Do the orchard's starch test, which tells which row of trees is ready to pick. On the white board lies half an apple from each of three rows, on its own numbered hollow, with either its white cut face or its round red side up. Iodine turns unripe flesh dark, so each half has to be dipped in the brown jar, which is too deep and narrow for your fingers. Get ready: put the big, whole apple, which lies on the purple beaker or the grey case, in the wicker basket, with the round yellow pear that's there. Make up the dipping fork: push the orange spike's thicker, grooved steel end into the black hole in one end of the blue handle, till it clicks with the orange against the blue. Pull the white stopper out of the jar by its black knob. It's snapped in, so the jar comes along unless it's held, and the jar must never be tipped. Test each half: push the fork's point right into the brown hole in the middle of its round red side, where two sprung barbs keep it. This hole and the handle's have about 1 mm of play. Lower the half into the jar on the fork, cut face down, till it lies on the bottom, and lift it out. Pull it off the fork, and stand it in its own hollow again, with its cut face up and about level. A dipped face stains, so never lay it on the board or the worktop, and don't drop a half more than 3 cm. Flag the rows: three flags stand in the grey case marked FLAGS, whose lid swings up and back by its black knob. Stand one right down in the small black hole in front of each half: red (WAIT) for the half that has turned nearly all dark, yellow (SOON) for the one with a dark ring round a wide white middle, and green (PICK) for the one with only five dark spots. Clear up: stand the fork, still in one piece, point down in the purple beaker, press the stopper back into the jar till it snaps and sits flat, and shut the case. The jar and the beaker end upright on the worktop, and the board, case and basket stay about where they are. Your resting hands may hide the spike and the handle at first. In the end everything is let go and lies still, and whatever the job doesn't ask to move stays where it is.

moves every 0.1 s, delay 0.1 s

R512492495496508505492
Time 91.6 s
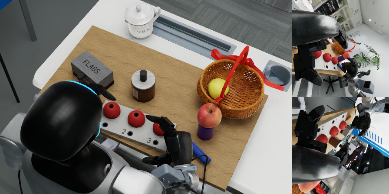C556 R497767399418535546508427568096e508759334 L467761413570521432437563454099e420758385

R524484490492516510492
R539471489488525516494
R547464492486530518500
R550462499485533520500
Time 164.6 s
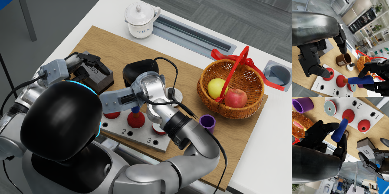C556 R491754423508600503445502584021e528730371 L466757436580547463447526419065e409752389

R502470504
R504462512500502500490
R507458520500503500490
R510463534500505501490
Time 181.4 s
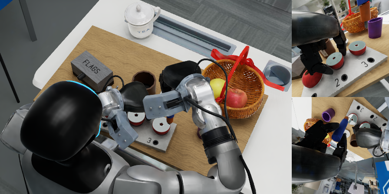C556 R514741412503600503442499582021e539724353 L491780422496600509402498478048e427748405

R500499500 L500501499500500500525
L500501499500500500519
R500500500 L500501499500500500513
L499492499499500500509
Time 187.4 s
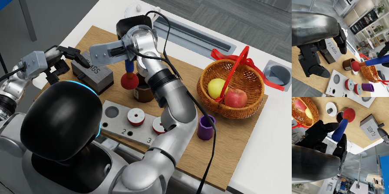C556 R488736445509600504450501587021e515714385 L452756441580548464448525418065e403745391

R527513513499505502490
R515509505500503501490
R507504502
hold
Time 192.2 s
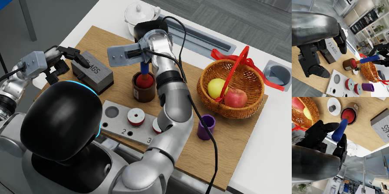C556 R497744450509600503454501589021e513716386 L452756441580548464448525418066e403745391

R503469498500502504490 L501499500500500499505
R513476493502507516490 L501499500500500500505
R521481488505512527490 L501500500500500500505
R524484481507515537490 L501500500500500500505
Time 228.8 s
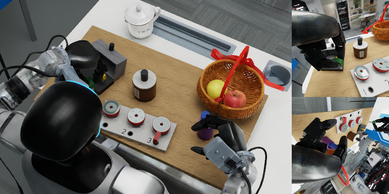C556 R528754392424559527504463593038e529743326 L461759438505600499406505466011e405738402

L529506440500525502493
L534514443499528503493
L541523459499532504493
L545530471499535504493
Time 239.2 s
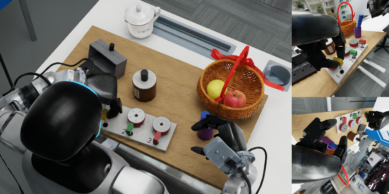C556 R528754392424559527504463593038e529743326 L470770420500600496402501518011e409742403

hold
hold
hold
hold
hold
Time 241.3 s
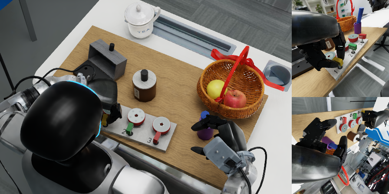C556 R528754392424559527504463593038e529743326 L469776420500600495401501517011e410744402

L495508498499500504493
L500500500500500500493
hold
hold
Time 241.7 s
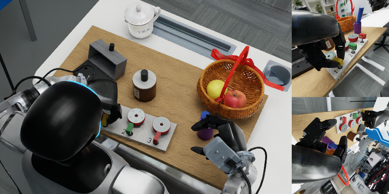C556 R528754392424559527504463593038e529743326 L469776420500600495402501517011e410744402

hold
L500500500500500500525
L500500500500500500525
L499500500500500500519
L499501500500500500513
L500492500500500500510
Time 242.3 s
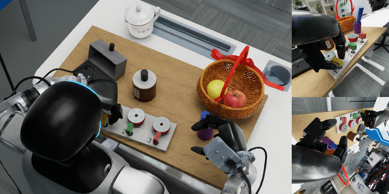C556 R528754392424559527504463593038e529743326 L469777420500600494402501517023e410744402

L500484501501500500508
L502476506502498501507
L503472513504496502506
L506468528508490504505
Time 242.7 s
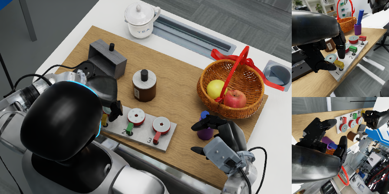C556 R528754392424559527504463593038e529743326 L469772421498600496401499516025e411743403

L507465541512485507505
L506465552515482509505
L504468557515480510505
L499474561515479511505
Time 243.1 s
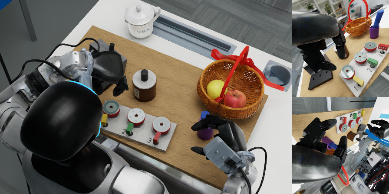C556 R528754392424559527504463593038e529743326 L472757438488599512401489497025e417737411

L497479562515480511505
L495489564516479512505
L495498566517477513505
L495511564518476513505
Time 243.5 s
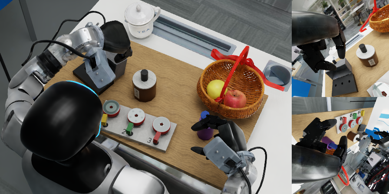C556 R528754392424559527504463593038e529743326 L473752456474594523405481474025e426731417

L495519561519476514505
L494521549517480512505
L492518540515484511505
L492508525510490507505
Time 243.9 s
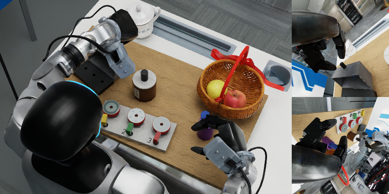C556 R528754392424559527504463593038e529743326 L474759474456585531418477448025e439727419

L492500514507495505505
L494494508505499503505
L500492505504501502505
L500493504503501502505
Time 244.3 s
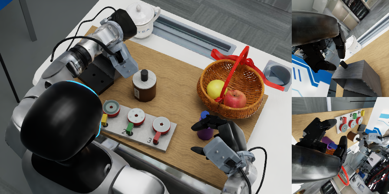C556 R528754392424559527504463593038e529743326 L472762478451582531423476441025e444726418

L500492504503501502505
L501493503503501501505
L501496502502501501505
L501497501501500500505
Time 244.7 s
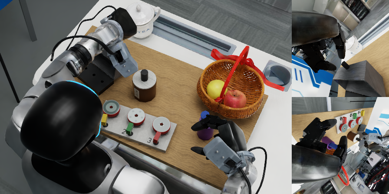C556 R528754392424559527504463593038e529743326 L472760479450580533422476442025e444725418

L500498501501500500505
L500499500500500500505
L500500500500500500505
L499500500500500500505
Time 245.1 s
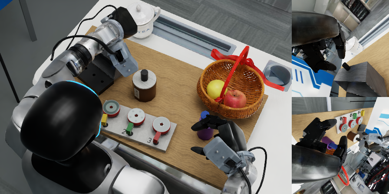C556 R528754392424559527504463593038e529743326 L472760479450580534422476442026e444725418

L499500500500500500505
L500500500500500500505
L500501500500500500505
L499502500500499500505
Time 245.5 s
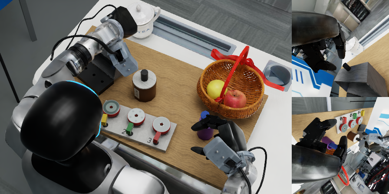C556 R528754392424559527504463593038e529743326 L472760479450580534422477442026e444725418

L500501499500500500505
L500501499500500500505
L501501499499500500505
L500501500499500500505
L499501500499500500505
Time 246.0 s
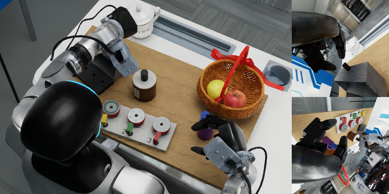C556 R528754392424559527504463593038e529743326 L471760479450580534423476441026e444725418

L502499500500501500505
L502498500501501500505
L501498501501500500505
L501499500501500500505
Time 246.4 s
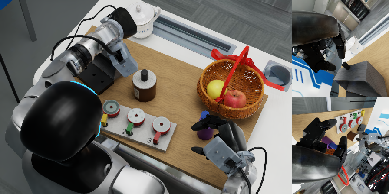C556 R528754392424559527504463593038e529743326 L472760479450580534422476442026e444725418

L499500500500499500505
L500500500500500500505
L499501500499500500505
L499501500500500500505
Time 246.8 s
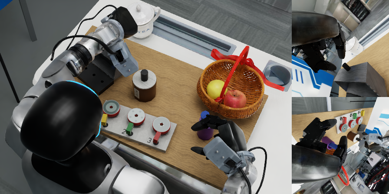C556 R528754392424559527504463593038e529743326 L472760479450580534423476441026e444725418

L500500500500500500505
L501499500500500500505
L499501500500499500505
L499500500500500500505
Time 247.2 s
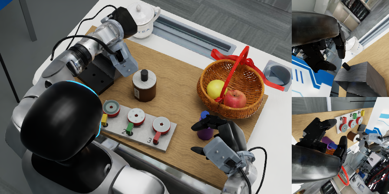C556 R528754392424559527504463593038e529743326 L472760479450580534423476441026e444725418

L501499500500500500505
L500501500500500500505
L499502500499500500505
L501500500500500500505
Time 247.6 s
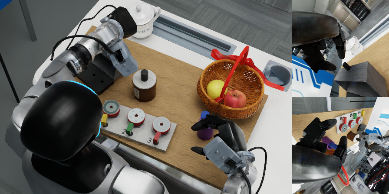C556 R528754392424559527504463593038e529743326 L472760479450580534423476441026e445725418

L500500500500500500505
L501499500500500500505
L501499500500500500505
L500499500500500500505
L500500500500500500505
L501500500500500500505
L500500500500500500505
L500500500500500500505
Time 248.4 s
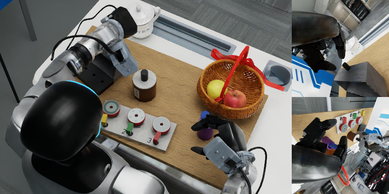C556 R528754392424559527504463593038e529743326 L472760479450580533423476441026e445725418

L500500500500500500505
L499500500500500500505
L499500500500500500505
L499508499500501500511
L498518497500501501511
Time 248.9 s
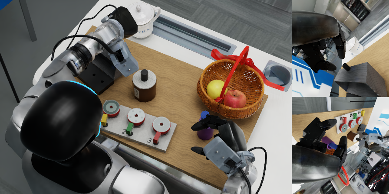C556 R528754392424559527504463593038e529743326 L472760479450580534422476442026e445725418

L497522497500500500510
L497522496500500500508
L495512495499498496507
L494503494499497491506
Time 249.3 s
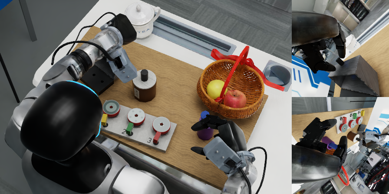C556 R528754392424559527504463593038e529743326 L471766478450580534422476442031e443729417

L494493490498496483505
L492491487496494478505
L493490486496494477506
L494491487496495479505
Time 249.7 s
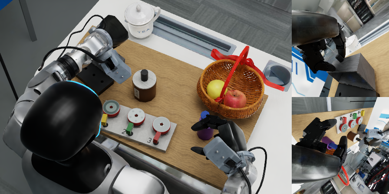C556 R528754392424559527504463593038e529743326 L467765475464588530422489438032e433734416

L491492485497496478505
L489493484498497475505
L487494482499499474505
L486496481500500474505
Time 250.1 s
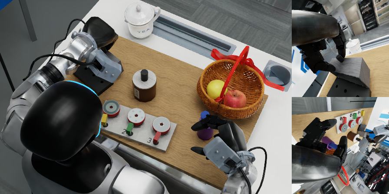C556 R528754392424559527504463593038e529743326 L463763470487595527425509434032e423739411

L485498480501501474505
L485500480501502474500
L484504480502504474500
L484506480503504475500
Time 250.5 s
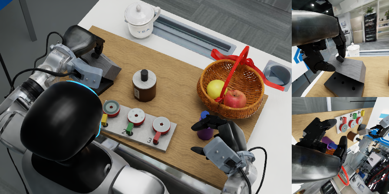C556 R528754392424559527504463593038e529743326 L457764463520593530432535435033e412745401

L484510480506504476500
L484514480507504476500
L484518481509503476500
L484522481509503477500
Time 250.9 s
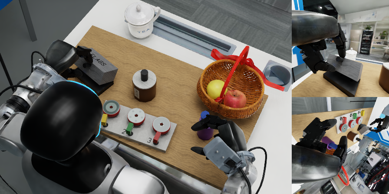C556 R528754392424559527504463593038e529743326 L452767458543583536441556442033e407748393

L485522483508503480500
L487522484507503483500
L491516489503501490500
L494509493500500496500
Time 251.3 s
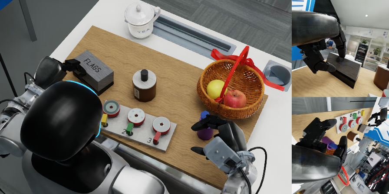C556 R528754392424559527504463593038e529743326 L449774453563565543456575451033e407750390

L496504496
L496503497
L496503497
L496504497
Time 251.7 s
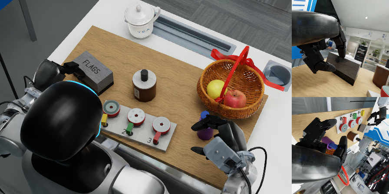C556 R528754392424559527504463593038e529743326 L449774453564564542456575451033e408750390

L497503498
L497502499
L498502499
L498502500
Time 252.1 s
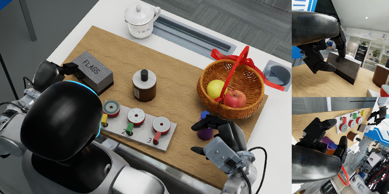C556 R528754392424559527504463593038e529743326 L448775452564564542456576451033e408750390

L498502500
L498502500
hold
hold
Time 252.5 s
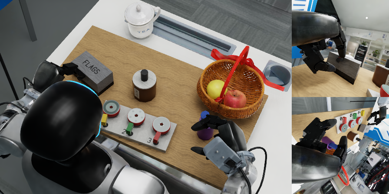C556 R528754392424559527504463593039e529743326 L448775452564564542457576451033e407750390

hold
L495498495
L491495490
L486489484
L484483481
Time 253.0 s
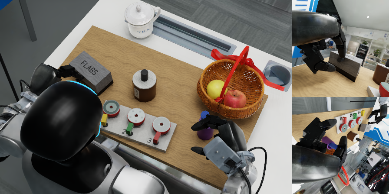C556 R528754392424559527504463593039e529743326 L445775449563566542457574449034e405750386

L486465479502502498500
L491445480503502496500
L496443484503502496500
L499449488503502496500
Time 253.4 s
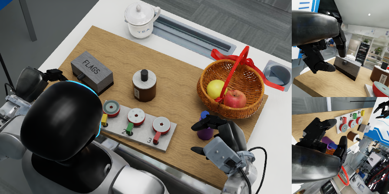C556 R528754392424559527504463593039e529743326 L438767441562568540456572446034e397746377

L501466495504502497500
L502480498504502498500
L502490500503501499500
L502493500
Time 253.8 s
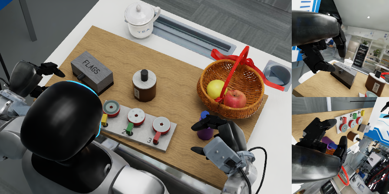C556 R528754392424559527504463593039e529743326 L438758438564566540457573447034e394742373

L502494500
L502494500
L502495500
L501496500
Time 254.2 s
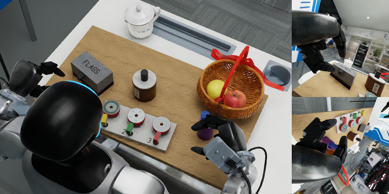C556 R528754392424559527504463593039e529743326 L438757438564566540457574448034e394742373

L501498500
hold
hold
hold
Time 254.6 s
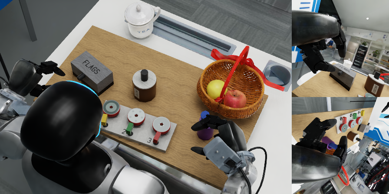C556 R528754392424559527504463593039e529743326 L438756438564565541457574449034e394742373

hold
hold
hold
hold
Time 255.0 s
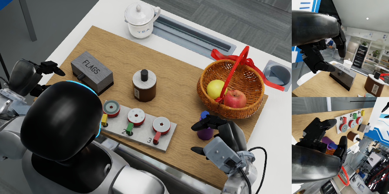C556 R528754392424559527504463593039e529743326 L438756438564565541457574449034e394742373

hold
hold
hold
hold
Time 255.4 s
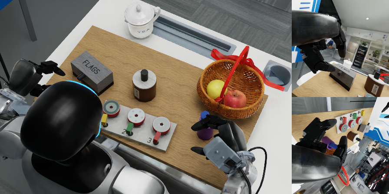C556 R528754392424559527504463593039e529743326 L438756439564565541457574449034e394742373

hold
hold
hold
hold
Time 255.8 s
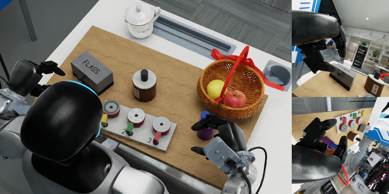C556 R528754392424559527504463593039e529743326 L438756439564565541457574449034e394742373

done
